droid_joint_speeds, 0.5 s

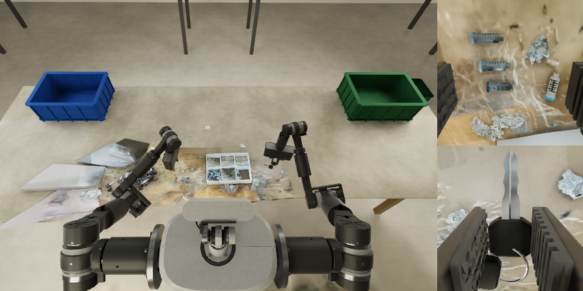R joints -53 77 78 -87 20 121 25, 557 -322 106, -1 0 -100, -22 -98 1, 22. L joints -125 -91 135 -97 -27 121 -134, 524 232 132, -1 1 -100, 98 -17 -1, 56. Camera -146 1 1275, 57 -1 -82, 0 -100 1

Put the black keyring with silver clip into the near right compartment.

[0.21, 0.22, -0.50, 0.21, 0.17, -0.13, -1.03, 0.86, 0.00, 0.00, 0.00, 0.00, 0.00, 0.00, 0.00, 0.31]
